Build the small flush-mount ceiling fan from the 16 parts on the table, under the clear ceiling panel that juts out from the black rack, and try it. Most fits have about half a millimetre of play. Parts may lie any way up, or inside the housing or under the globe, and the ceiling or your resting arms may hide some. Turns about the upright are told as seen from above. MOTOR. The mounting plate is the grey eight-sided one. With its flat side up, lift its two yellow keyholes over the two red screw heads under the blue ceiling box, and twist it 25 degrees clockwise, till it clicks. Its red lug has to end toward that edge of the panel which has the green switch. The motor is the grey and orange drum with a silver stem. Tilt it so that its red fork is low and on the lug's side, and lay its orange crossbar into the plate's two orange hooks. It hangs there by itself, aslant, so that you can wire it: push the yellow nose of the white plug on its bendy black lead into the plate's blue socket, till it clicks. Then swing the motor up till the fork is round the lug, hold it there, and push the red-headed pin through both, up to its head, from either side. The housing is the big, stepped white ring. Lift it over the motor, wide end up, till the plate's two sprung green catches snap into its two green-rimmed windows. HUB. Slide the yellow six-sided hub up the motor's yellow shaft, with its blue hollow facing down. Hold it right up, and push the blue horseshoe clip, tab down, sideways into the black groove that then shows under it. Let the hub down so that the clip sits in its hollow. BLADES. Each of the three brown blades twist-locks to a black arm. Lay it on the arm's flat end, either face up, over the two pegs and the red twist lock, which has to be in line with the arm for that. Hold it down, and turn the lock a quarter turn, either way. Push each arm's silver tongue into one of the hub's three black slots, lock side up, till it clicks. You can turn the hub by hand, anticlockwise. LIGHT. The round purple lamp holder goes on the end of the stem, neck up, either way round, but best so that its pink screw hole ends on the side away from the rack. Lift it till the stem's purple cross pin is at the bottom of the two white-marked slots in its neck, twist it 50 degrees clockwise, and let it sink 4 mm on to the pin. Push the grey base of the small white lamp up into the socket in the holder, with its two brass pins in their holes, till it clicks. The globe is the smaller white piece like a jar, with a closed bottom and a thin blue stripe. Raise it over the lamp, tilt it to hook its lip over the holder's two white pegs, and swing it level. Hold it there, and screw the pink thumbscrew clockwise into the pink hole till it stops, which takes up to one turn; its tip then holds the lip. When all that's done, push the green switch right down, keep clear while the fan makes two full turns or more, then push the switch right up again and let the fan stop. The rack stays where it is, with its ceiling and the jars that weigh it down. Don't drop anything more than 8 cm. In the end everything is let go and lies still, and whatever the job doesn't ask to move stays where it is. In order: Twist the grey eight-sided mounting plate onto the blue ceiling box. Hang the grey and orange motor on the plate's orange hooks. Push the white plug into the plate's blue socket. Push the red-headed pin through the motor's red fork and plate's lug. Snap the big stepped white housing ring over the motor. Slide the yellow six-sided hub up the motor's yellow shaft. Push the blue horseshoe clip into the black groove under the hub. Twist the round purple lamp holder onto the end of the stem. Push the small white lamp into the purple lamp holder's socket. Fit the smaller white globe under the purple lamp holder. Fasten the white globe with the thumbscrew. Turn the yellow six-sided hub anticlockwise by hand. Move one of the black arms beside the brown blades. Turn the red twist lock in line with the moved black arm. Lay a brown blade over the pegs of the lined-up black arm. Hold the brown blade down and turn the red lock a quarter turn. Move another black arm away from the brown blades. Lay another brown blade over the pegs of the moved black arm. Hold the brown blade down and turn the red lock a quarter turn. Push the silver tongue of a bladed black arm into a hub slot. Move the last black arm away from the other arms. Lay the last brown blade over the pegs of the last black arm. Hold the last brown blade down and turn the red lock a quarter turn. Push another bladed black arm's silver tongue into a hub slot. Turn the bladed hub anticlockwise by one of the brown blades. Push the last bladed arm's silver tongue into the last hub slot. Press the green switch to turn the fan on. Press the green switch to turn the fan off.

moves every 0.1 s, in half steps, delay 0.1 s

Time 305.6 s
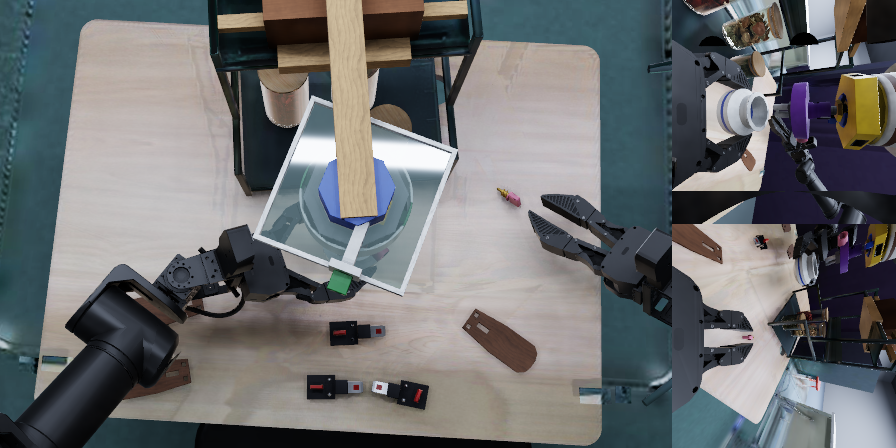C579 R574788313433546558565500576025e619706208 L516772300592525531532501405084e420715221

R492508502506512506500
R488518507512526509500
R484528499513530513500
R486526499513530513500
R488524507508524510500
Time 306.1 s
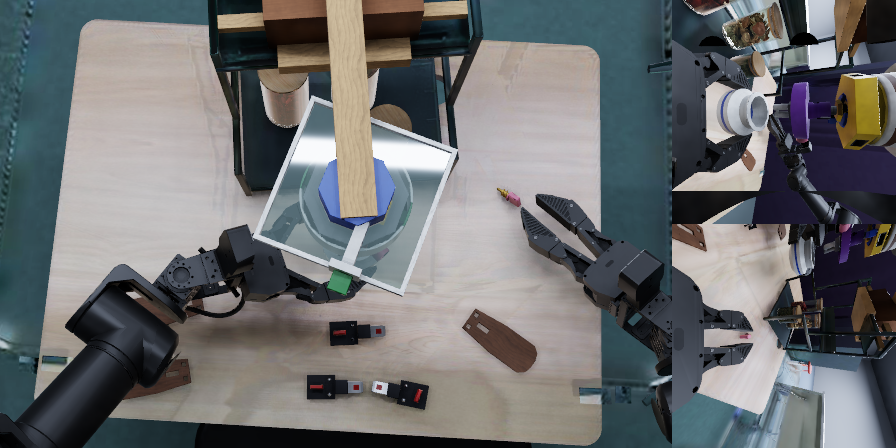C579 R572791314441536572577499564025e611711207 L516772300592525531532501405084e420715221

R486522509504516508500
R495510512504510504500
R497506512
R499506512
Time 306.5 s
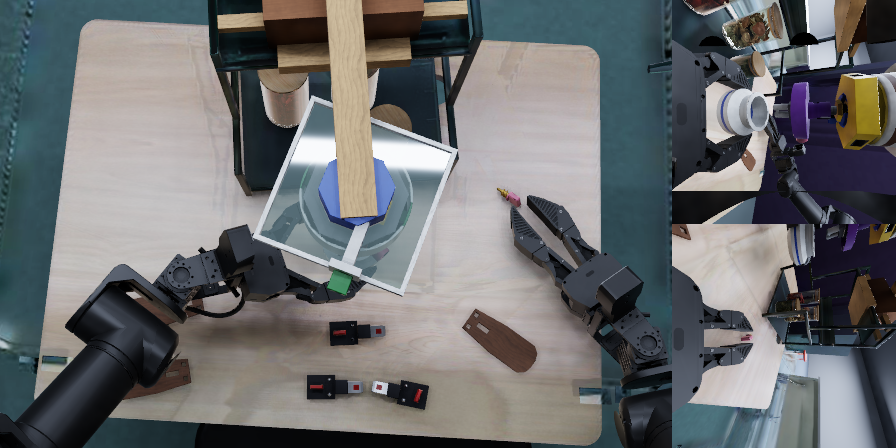C579 R570795315447531579583500556025e602716208 L516772300592525531532501405084e420715221

R495504514
R493504514
R493502512500500502495
R494502510500500502495
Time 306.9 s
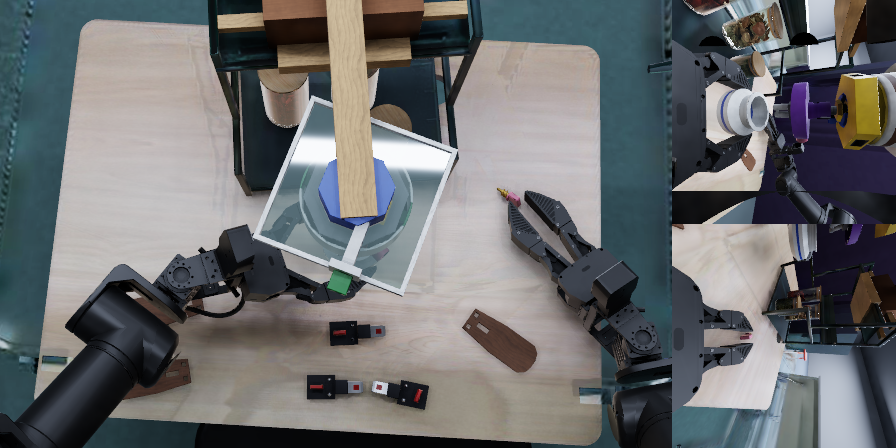C579 R569796317447531579583500555024e599716211 L516772300592525531532501405084e420715221

R498502506500500500486
R500500504500502500489
R500498502500500500492
hold
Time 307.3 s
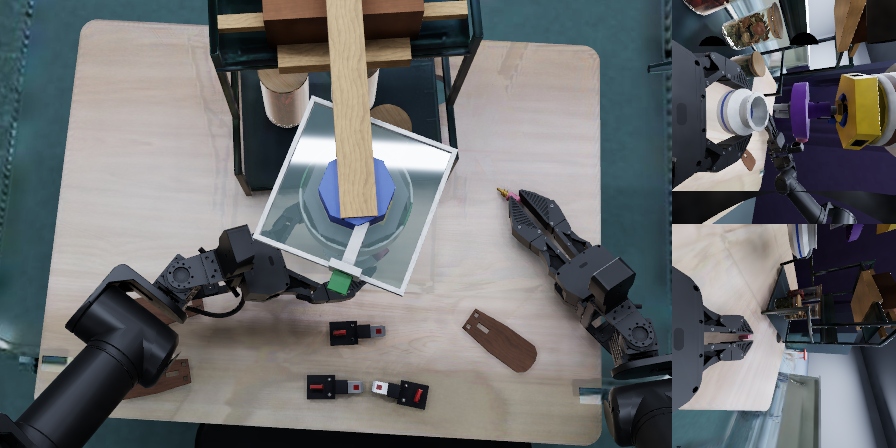C579 R568796318448530580584500555012e598717213 L516772300592525531532501405084e420715221

hold
hold
hold
R500500500502500500490
R500500500502500500490
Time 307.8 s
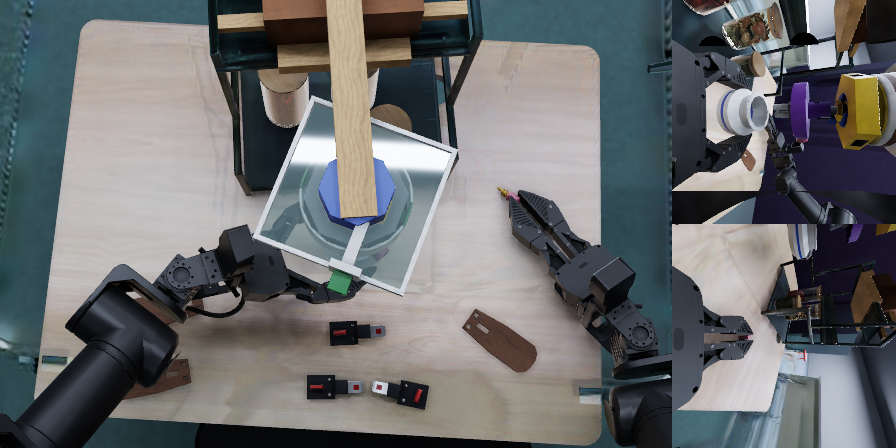C579 R568796318447530579583500555010e598717213 L516772300592525531532501405084e420715221

R498502500500502500492
R498500500500500500492
R500500498500500500492
hold
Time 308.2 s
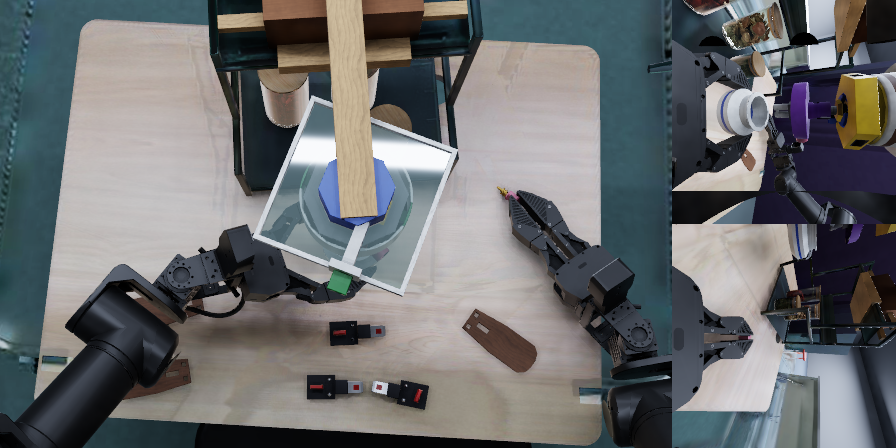C579 R568796318447530580583500555009e598717212 L516772300592525531532501405084e420715221

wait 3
R502494494500514500492
R503488486500528500492
R495494472498530502492
R495500472498528502492
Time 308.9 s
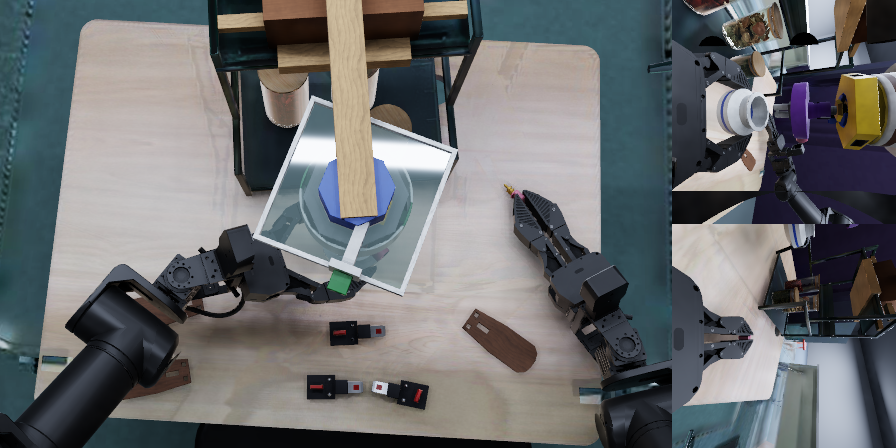C579 R570795317459530586590499543009e599717206 L516772300592525531532501405084e420715221

R495500482500520500492
R493502484500518502492
R499502486500522502492
R495504488500514500492
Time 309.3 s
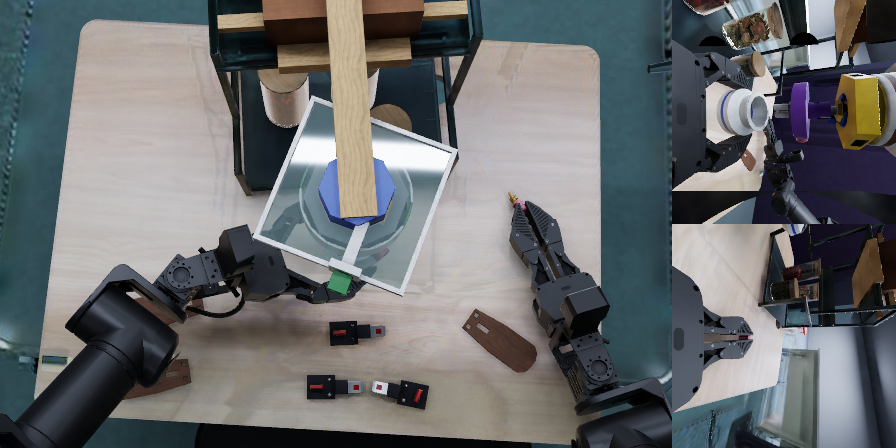C579 R570795314474530592596500527009e598717199 L516772300592525531532501405084e420715221

R494506492500508500492
R500506496500510500492
R498506496500506502492
R498502496
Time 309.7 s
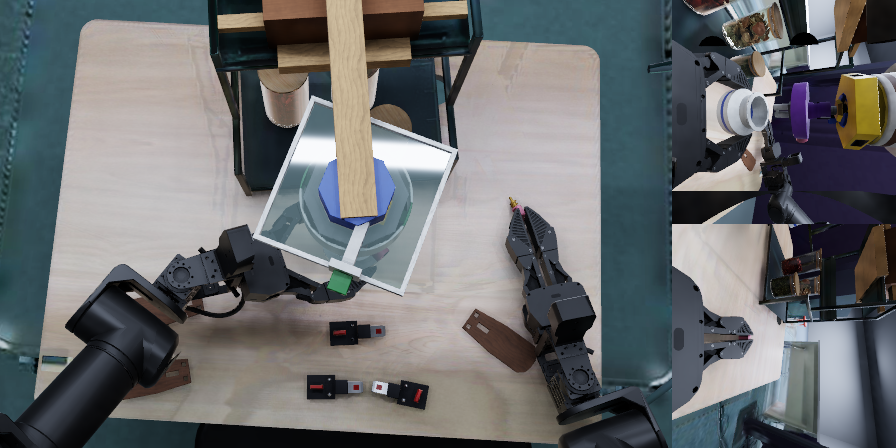C579 R570796312481530593598500520008e595718197 L516772300592525531532501405084e420715221

hold
hold
hold
R500500502500500500514
hold
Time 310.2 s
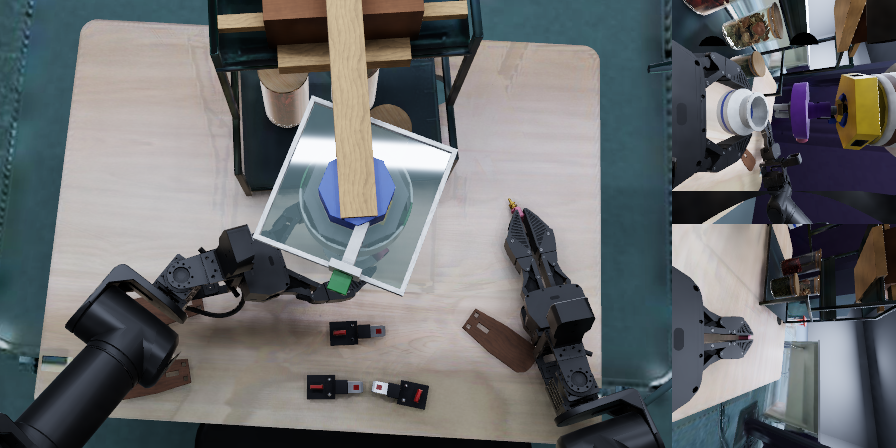C579 R570796312481530593598500520009e595718197 L516772300592525531532501405084e420715221

hold
R500500500500500500493
R500500500500500500490
R500500500500500500491
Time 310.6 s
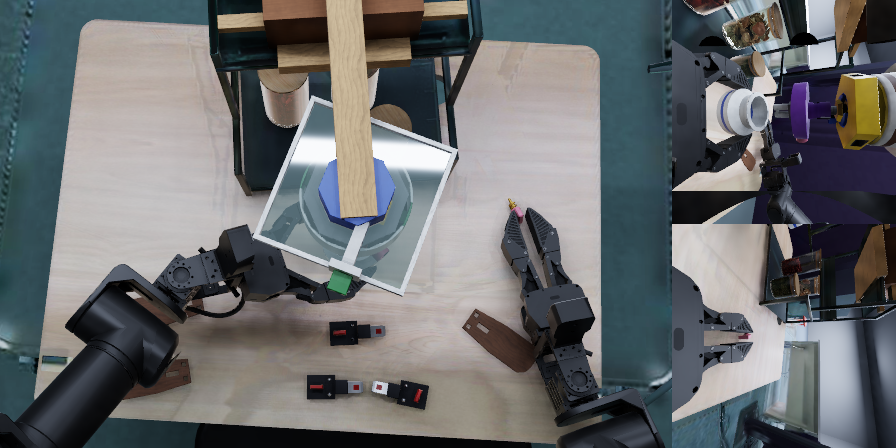C579 R570796312481530593598500520016e595718197 L516772300592525531532501405084e420715221

hold
hold
hold
hold
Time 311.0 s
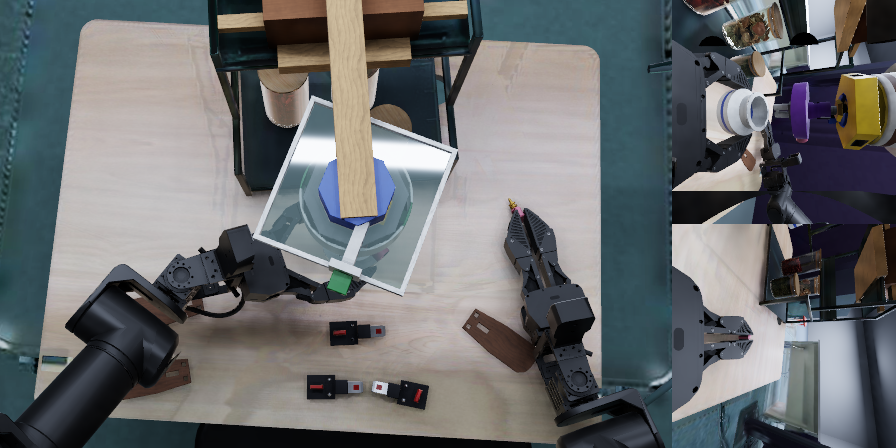C579 R570796312481530593598500520010e595718197 L516772300592525531532501405084e420715221

hold
R500500500500500500509
R500500500500500500509
R500500500500500500508
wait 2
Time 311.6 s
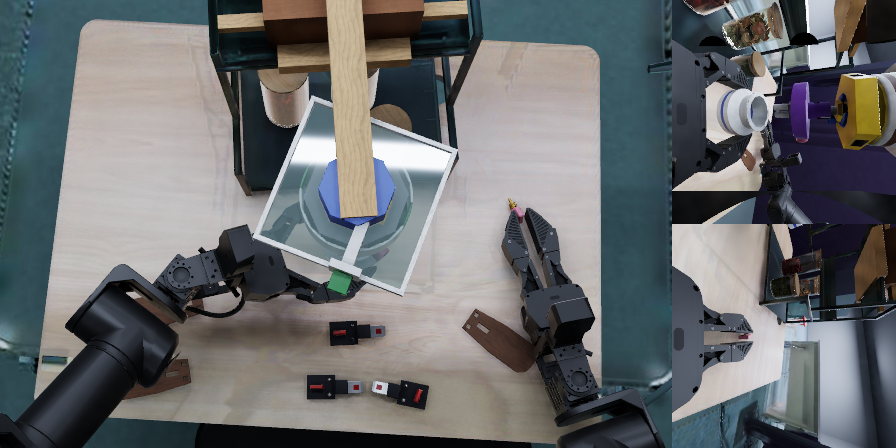C579 R570796312481530593598500520017e595718197 L516772300592525531532501405084e420715221

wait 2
R500500500500492500506
R502498498500484500506
R508496496500474500505
R506496494500464500500
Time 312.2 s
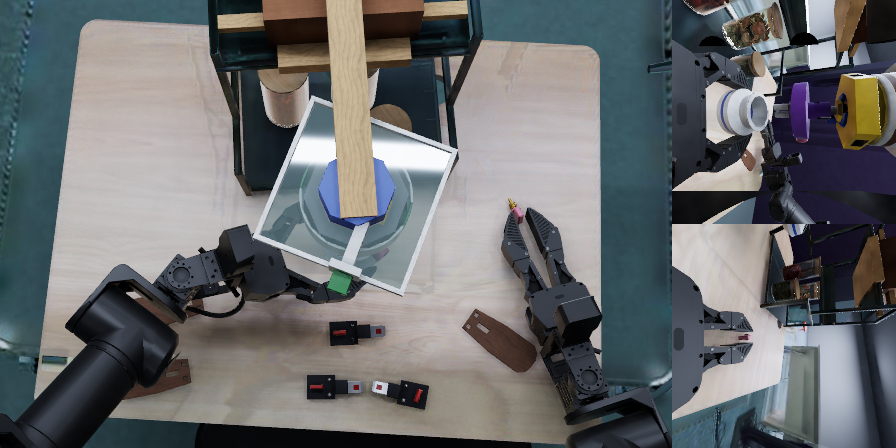C579 R569796312473530591596501528022e597717198 L516772300592525531532501405084e420715221

R510498498500478498500
R510500504
hold
hold
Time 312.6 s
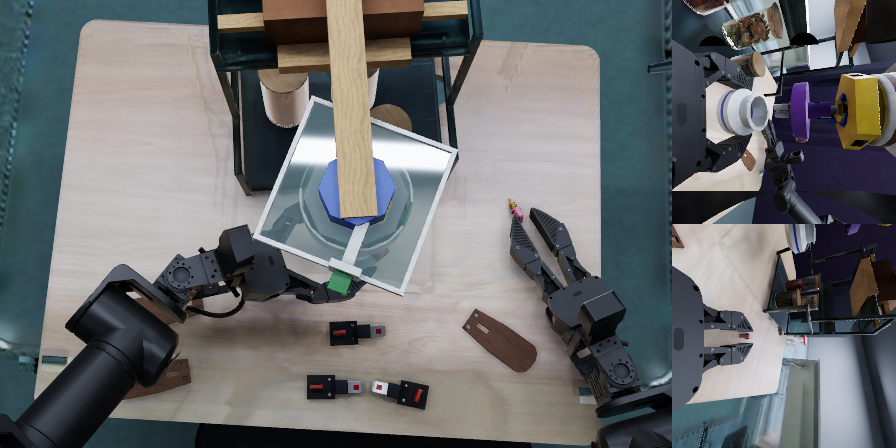C579 R570795311462530587592500540023e601716200 L516772300592525531532501405084e420715221

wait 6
R496502504500506500500
R494504508500512500500
R490504506500510500500
R494502502500504500493
R498502500500502500493
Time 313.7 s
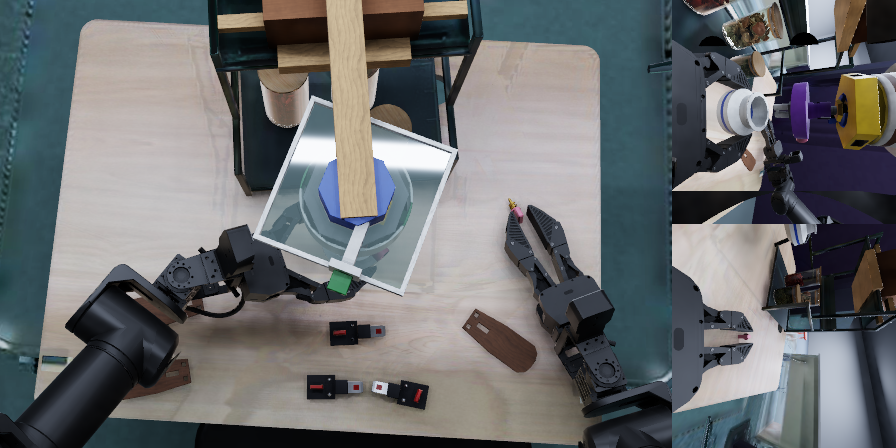C579 R570796313467530589594500534023e599717200 L516772300592525531532501405084e420715221

R500500500500502500487
R500500500500500500490
R500500500500500500493
hold
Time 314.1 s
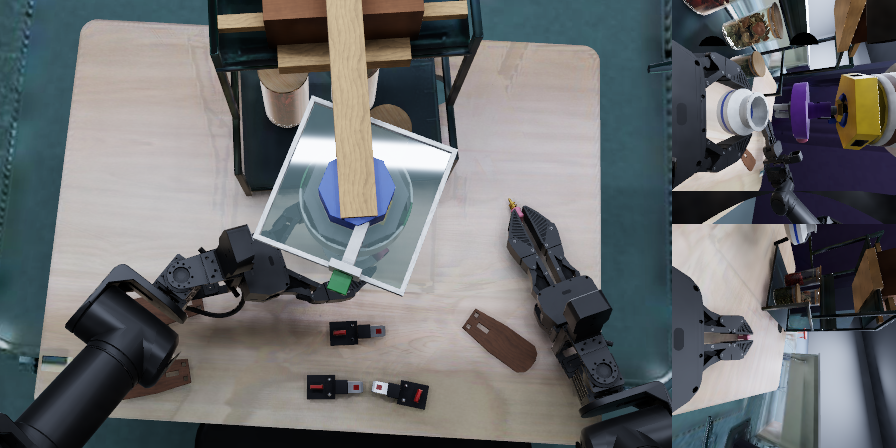C579 R569796313468530590594500534011e598717200 L516772300592525531532501405084e420715221

hold
hold
hold
R500500500500500500492
R500500500500500500492
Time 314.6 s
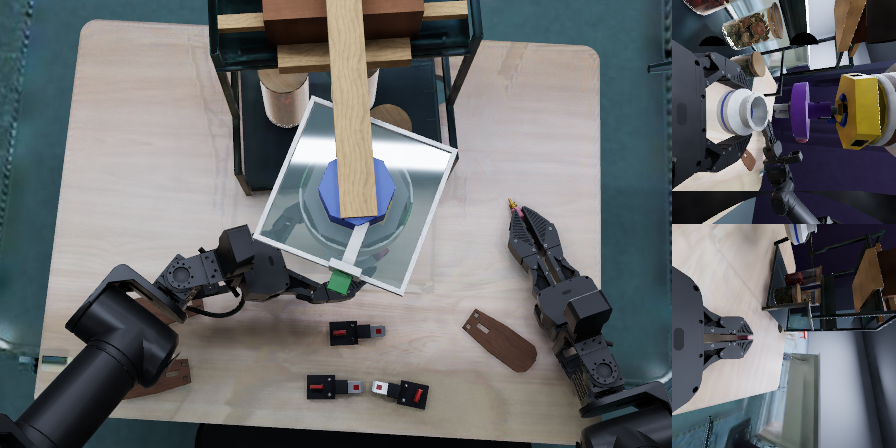C579 R569796313468530590594500534008e599717200 L516772300592525531532501405084e420715221

R500500500500500500493
R500500500500500500493
R500500500500500500493
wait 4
R502474492 L500472500
R503448486 L500442500
R483444473502494500493 L502440500510500508490
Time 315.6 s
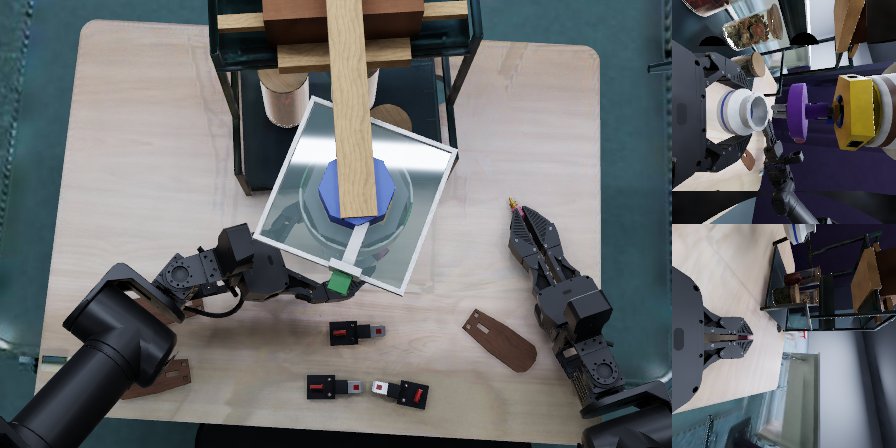C579 R569793312468531590594500533008e601716198 L515769300591526531532500405084e418714221

R458454464500488500493 L502458500519500515490
R467476471500490500493 L504478496512502509490
R463486474500490500493 L504488498
R447492468500488500493
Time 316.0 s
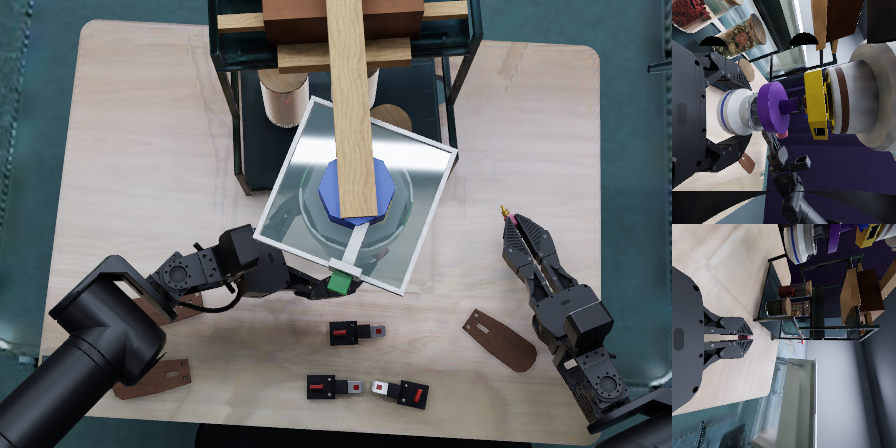C579 R564785307463530588592500539008e608712191 L515762301590529534532510406084e412710220

R432488463500484500493
R459494474500490500493
R459492476500490500493
R447490468500488500493
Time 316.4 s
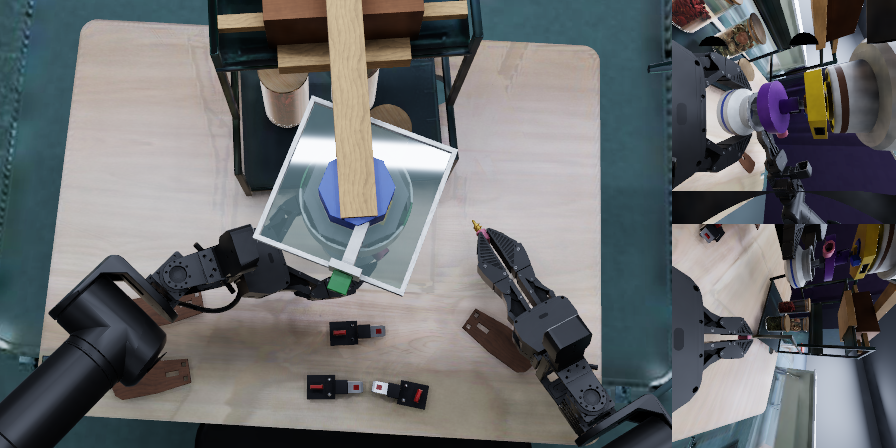C579 R553784302456530585589500546008e609711189 L515762301590529533532510406084e412710220

R432486463500484500493
R459494474500490500493
R459492476500490500493
R447490468500488500493
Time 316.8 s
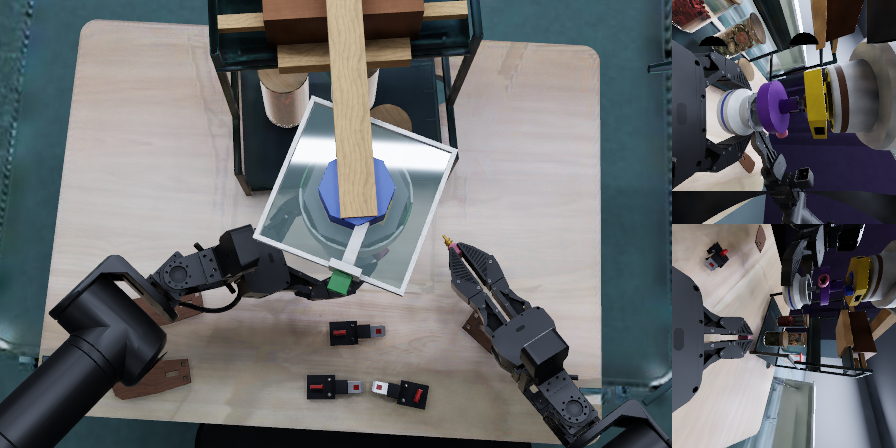C579 R543782296449530581585499553008e610710188 L515762301590529533532510406084e412710220

R436488465500486502493
R459492474500490500493
R465494480500490500493
R467494479500492500493
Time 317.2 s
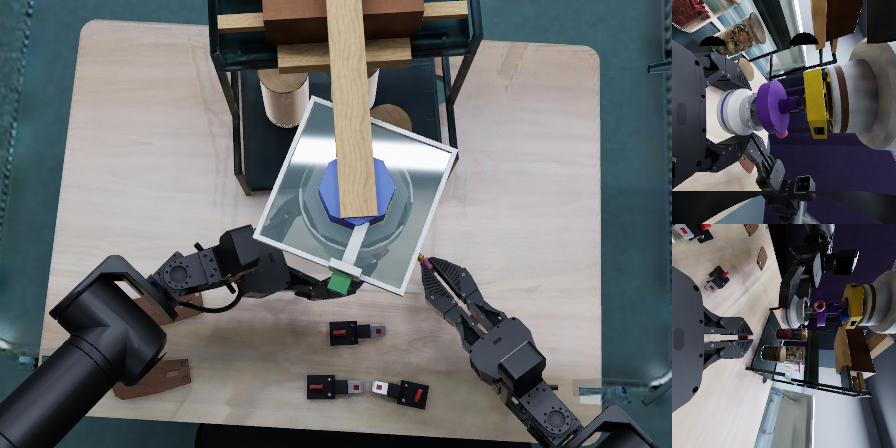C579 R533780291443529577580499560008e610710188 L515762301590529533532510406084e412710220

R469494481500492500493
R473494485500494500493
R479496487500494500493
R484496491
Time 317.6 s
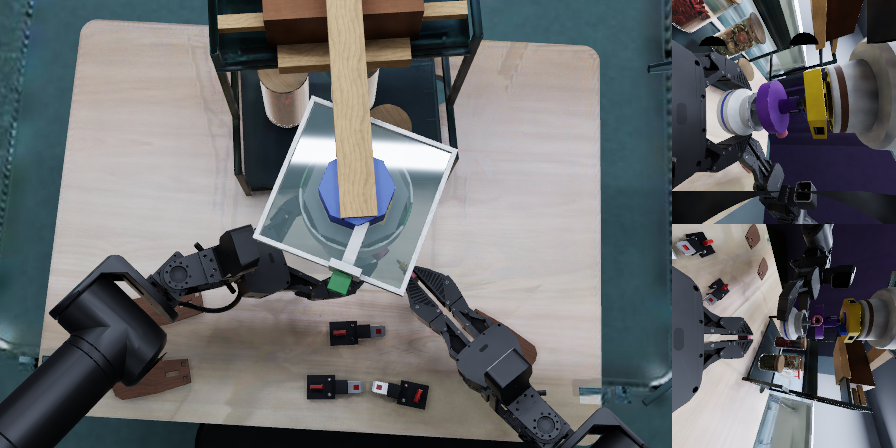C579 R528779288440529574577499563008e610710187 L515762301590529533532510406084e412710220

R486496493
R488496493500496500493
R488496493
R490498494
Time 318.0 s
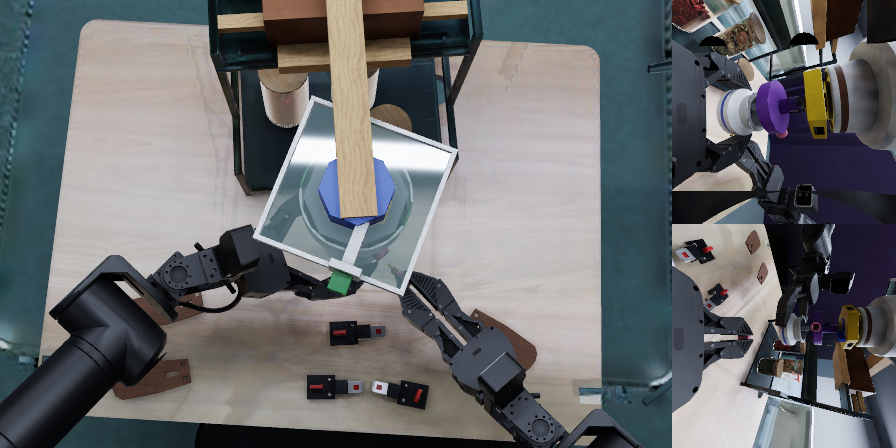C579 R525778286438529573576499565008e609710187 L515762301590529533532510406084e412710220

R490498494500498500493
R492498496
R494498498
R496498500
